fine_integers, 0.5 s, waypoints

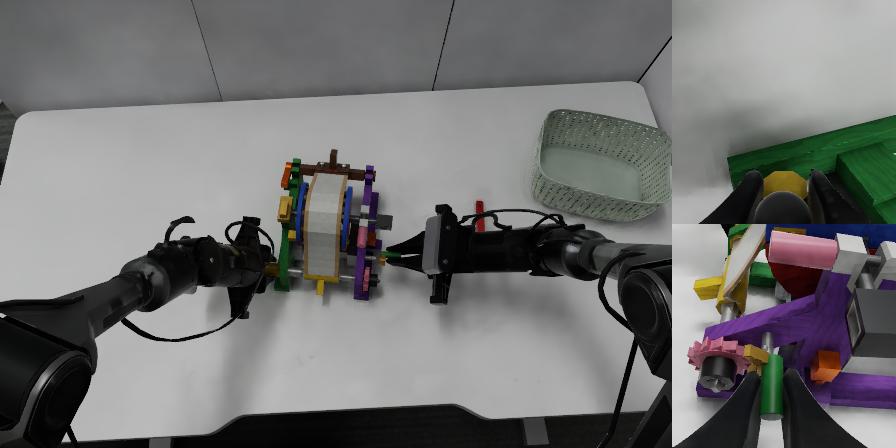R 329 -76 85, 20 85 -49, 98 -14 15, 9. L 330 124 51, 30 -29 -91, 92 -15 35, 20. Camera 14 11 861, 43 0 -90, -4 -100 -2
32874,-7623,8459,-16843,-15955,-11314,929,33003,12358,5064,21005,17115,685,1993

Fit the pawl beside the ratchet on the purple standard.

33016,-6956,8685,-16962,-16286,-11670,0,33003,12361,5063,21006,17116,689,0
